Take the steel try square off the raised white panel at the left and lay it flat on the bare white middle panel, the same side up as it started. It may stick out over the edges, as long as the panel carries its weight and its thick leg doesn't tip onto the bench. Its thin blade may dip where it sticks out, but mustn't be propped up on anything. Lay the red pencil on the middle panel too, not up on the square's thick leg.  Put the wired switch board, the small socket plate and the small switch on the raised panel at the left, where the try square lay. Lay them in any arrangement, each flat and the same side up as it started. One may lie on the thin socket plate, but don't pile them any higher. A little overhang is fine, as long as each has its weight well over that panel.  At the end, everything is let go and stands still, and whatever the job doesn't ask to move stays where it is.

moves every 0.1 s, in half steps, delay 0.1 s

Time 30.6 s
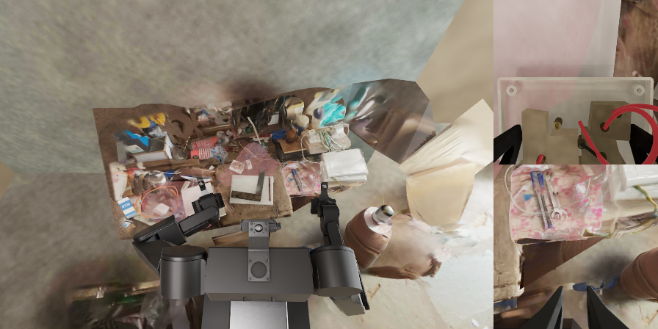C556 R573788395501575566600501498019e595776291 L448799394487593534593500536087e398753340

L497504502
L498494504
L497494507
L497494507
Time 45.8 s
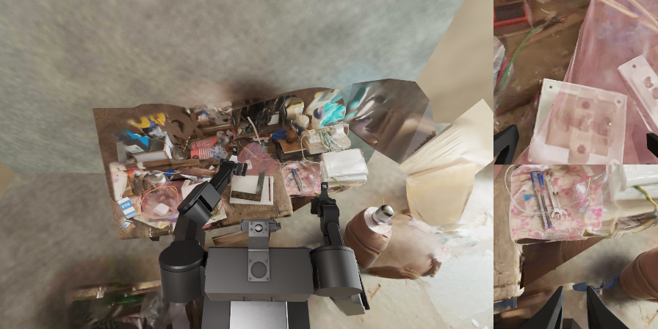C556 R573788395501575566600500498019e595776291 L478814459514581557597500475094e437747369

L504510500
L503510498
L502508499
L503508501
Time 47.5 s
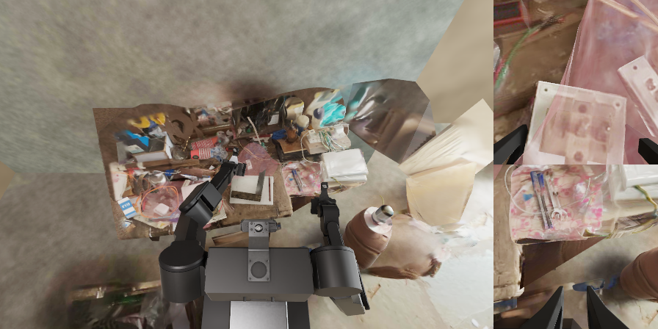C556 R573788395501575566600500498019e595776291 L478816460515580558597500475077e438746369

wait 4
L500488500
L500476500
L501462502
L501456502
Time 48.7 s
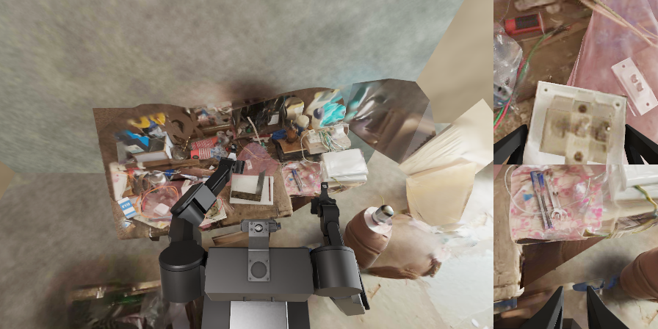C556 R573788395501575566600500498019e595776291 L474803455510582556598501481077e427748365

L453426440504476495490
L442440430504476495490
L435454423502474496490
L430456424501470497490e445524443
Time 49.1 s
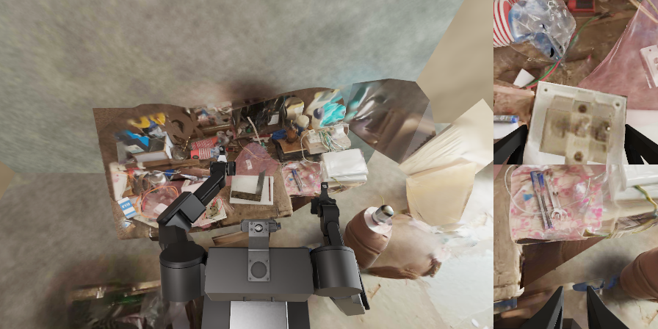C556 R573788395501575566600500498019e595776291 L462795442500583556600500500077e416751357

L434452426502470496490e451518446
L436454425503470493490
L426454424501470497490
L422454426501470497490
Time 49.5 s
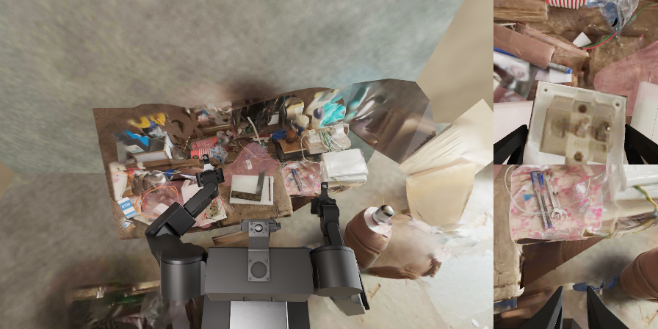C556 R573788395501575566600500498019e595776291 L444788424486585551596499529077e404753346

L426470428502468499490
L427490426500466500490
L458532453500482500490
L487562480
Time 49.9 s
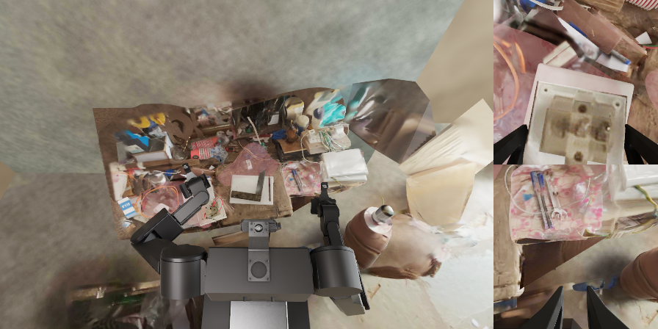C556 R573788395501575566600500498019e595776291 L430785412475584547587498549077e396752340

L509566487495500496490
L501546497
L493528507
L494524506
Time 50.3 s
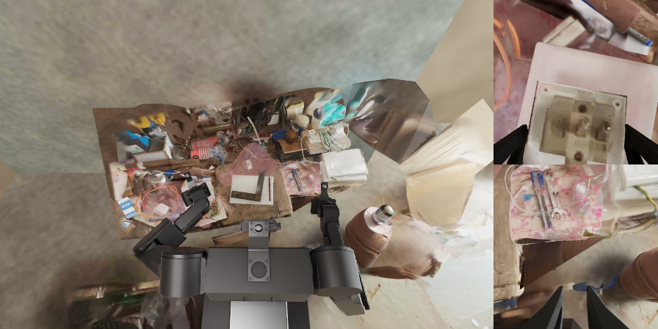C556 R573788395501575566600500498019e595776291 L430796409476585546588499548077e398758333

L500520500
L501512497
L498500504
L499498506
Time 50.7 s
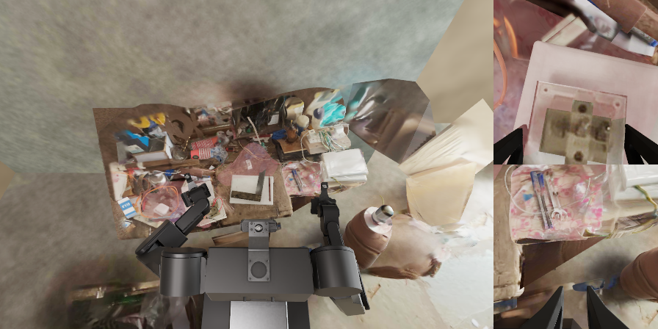C556 R573788395501575566600500498019e595776291 L430799409475585546588499548077e399760332

L498498504
L498498504
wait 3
L499504503
L499510503
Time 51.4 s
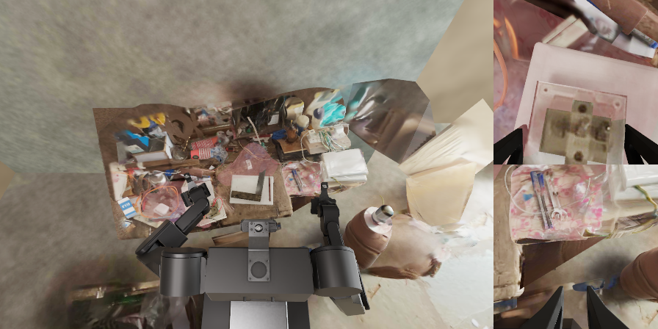C556 R573788395501575566600500498019e595776291 L430799410476585546587499548077e400760332

L500514500
L500518496
L498516494
L498512497
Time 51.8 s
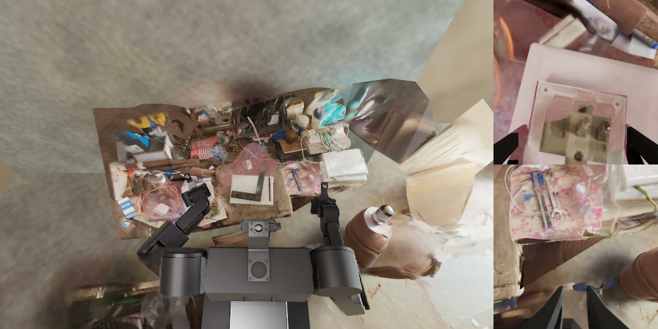C556 R573788395501575566600500498019e595776291 L430801410476585547587499549077e400761332

L499506498
L500504496
L500502496
L501504497
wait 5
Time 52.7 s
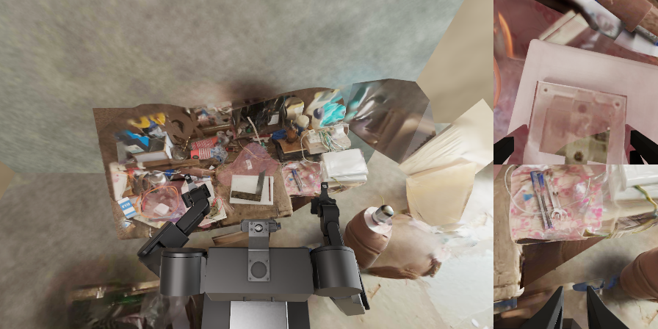C556 R573788395501575566600500498019e595776291 L430802410475585546587499549077e401761331

L499500498500498500514
L499500498500498500511
L500500500500500500510
hold
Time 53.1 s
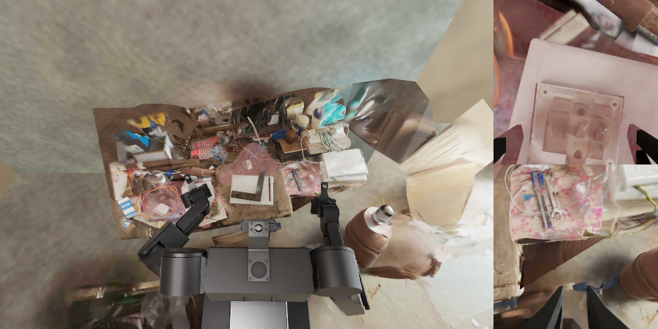C556 R573788395501575566600500498019e595776291 L430802410475585546587499549086e401761331

hold
hold
L500482500
L500464500
L502444506
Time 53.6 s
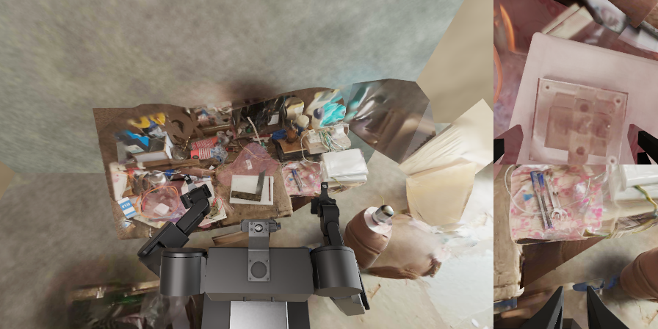C556 R573788395501575566600500498019e595776291 L430802408476587543586499551086e400760332

L500428512507504503500
L516424521509510504500
L532424527509516504500
L565454551509520504500
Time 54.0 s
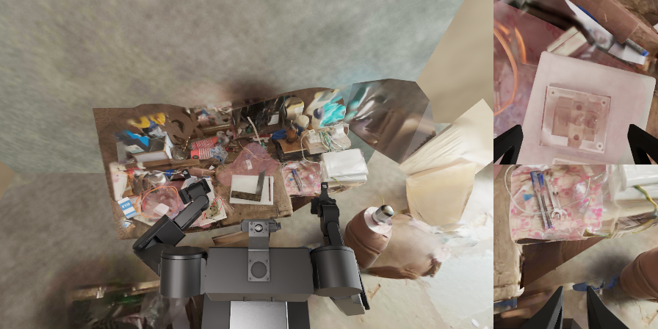C556 R573788395501575566600500498019e595776291 L432789411477586546588498548086e400756338

L589484574512524504500
L610516577508526502500
L609530571506526501500
L591528573508522505500
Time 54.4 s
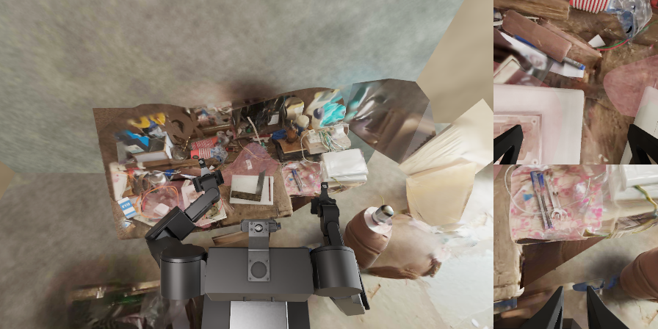C556 R573788395501575566600500498019e595776291 L449788424484581557594496533086e409757346

L589524576508522505500
L596522576507524503500
L591522577508522505500
L589524576508522505500
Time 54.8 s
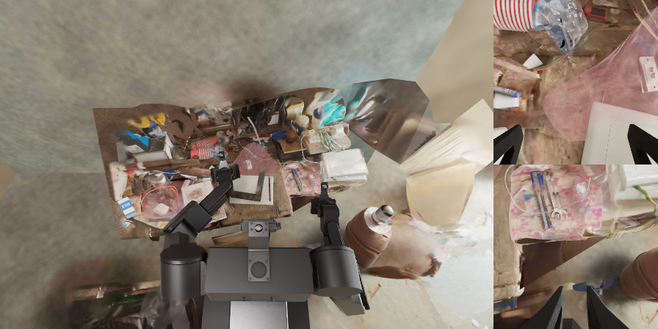C556 R573788395501575566600500498019e595776291 L471793442495575566599496513086e426758355

L589528574506522506500
L587530573505518508500e592478544
L587532573504518507500e599466548
L562542553502514503500
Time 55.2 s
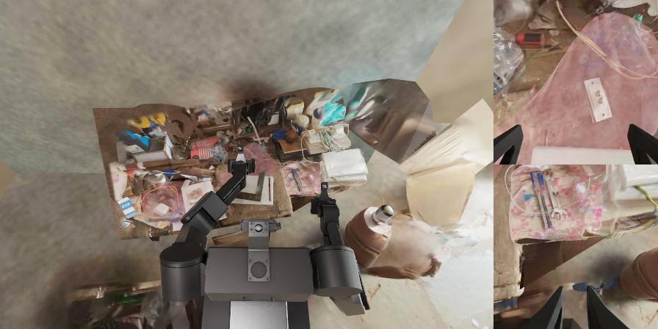C556 R573788395501575566600500498019e595776291 L494798456506570571600498493086e441755363

L521548541503508505500
L488554522
L479552504493496504500
L491536501
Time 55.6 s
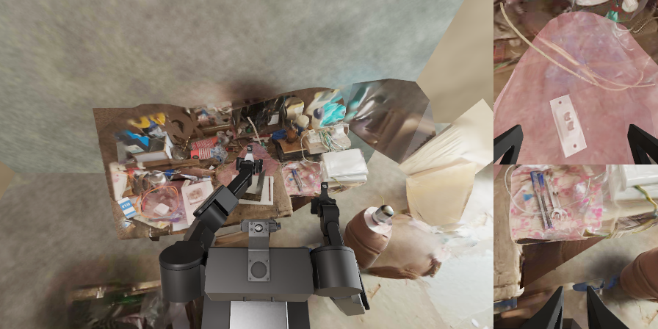C556 R573788395501575566600500498019e595776291 L497806461508569571599500489086e451752366

L500526504
L500514504
L494500506
L495488510
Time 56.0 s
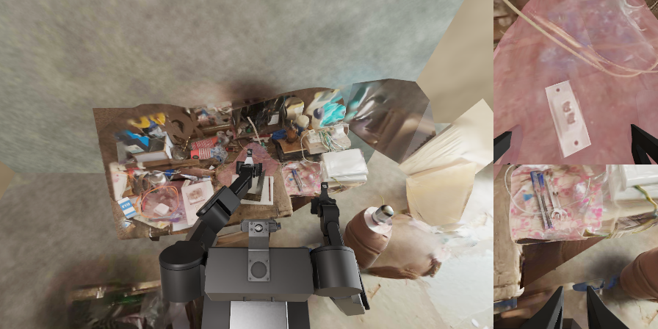C556 R573788395501575566600500498019e595776291 L497813460507571570599500489086e454752367

L498486511
L496486509
L496488509
L498490508
L499492506
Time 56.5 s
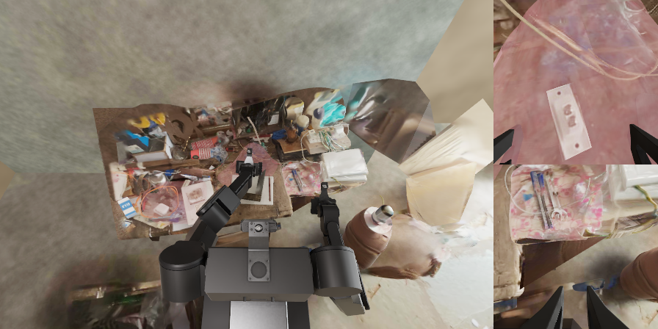C556 R573788395501575566600500498019e595776291 L497812460508571571599500489086e454751367

L497498502
hold
hold
L497506499500500500469
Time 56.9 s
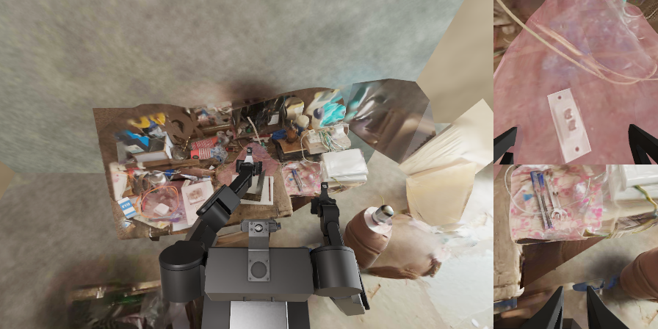C556 R573788395501575566600500498019e595776291 L497811461508570571599500489086e454751367

L494512502500500500469
L491512501500500500482
L489514502
L497512502
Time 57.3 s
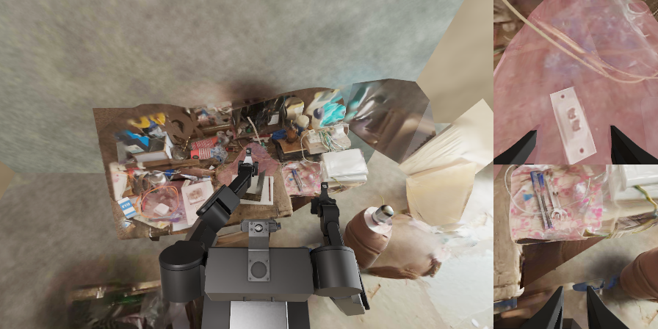C556 R573788395501575566600500498019e595776291 L496812462509569572599499489054e454751367

L493514500
L502510499
L507506500
L506506501
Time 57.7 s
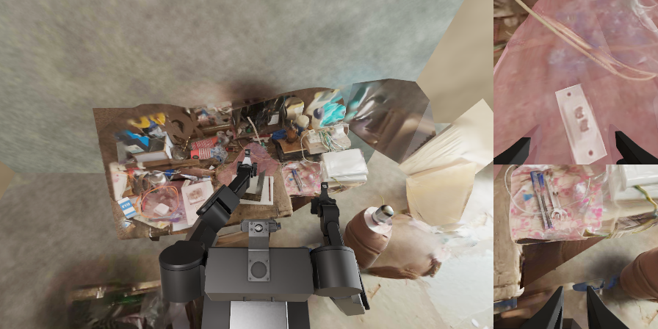C556 R573788395501575566600500498019e595776291 L495815461508570571599500489054e454751367

L503504501
L503504501
L504506500
L504506500
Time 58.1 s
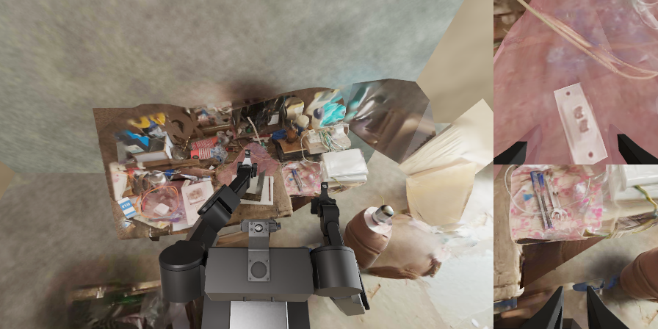C556 R573788395501575566600500498019e595776291 L495815462508569572599500489054e455750368

L503508498
L501510497
L501512494
L501514494e509490506
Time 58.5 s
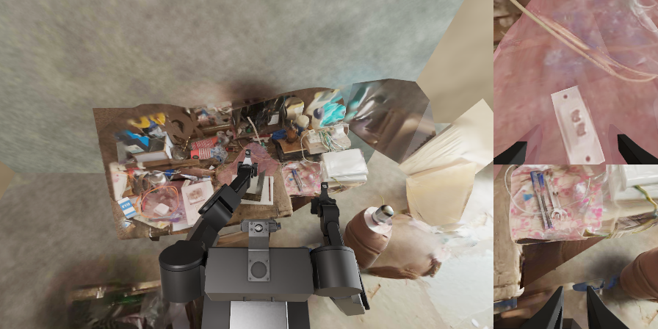C556 R573788395501575566600500498019e595776291 L495815462508569572599500489054e456750368

L500500500500500500500
L500500500500500500500
hold
hold
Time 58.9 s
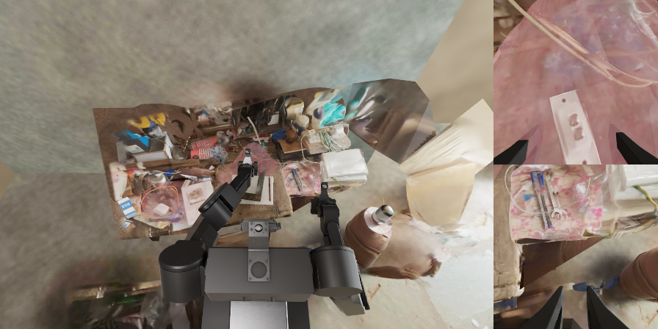C556 R573788395501575566600500498019e595776291 L496815463509569572600496491055e456748369

hold
hold
L502500499500500500460
L503498501500500500460
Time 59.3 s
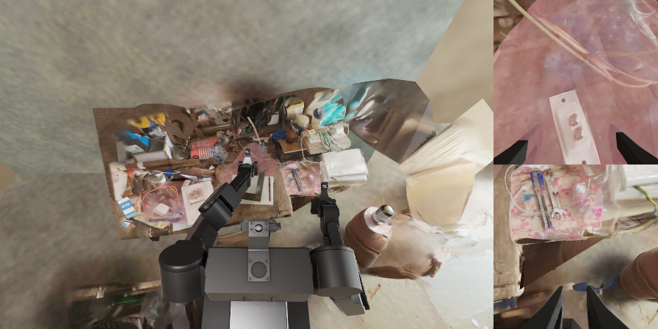C556 R573788395501575566600500498019e595776291 L496815463509569572600496491040e456748369

L503498501500502500460
L502500499500502500474
L500500500500500500474
L498500501500500500474
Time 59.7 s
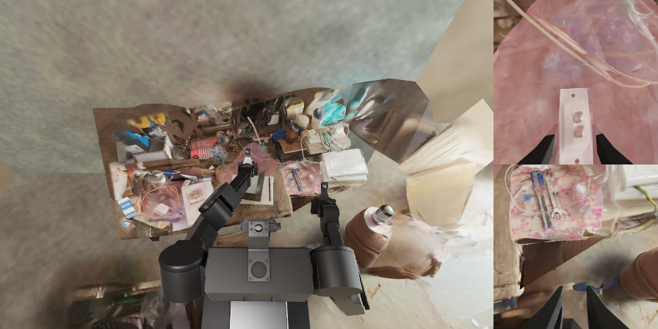C556 R573788395501575566600500498019e595776291 L496815463509569572600496491026e456748369

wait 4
L499488498
L500472500
L503456482
L506448461
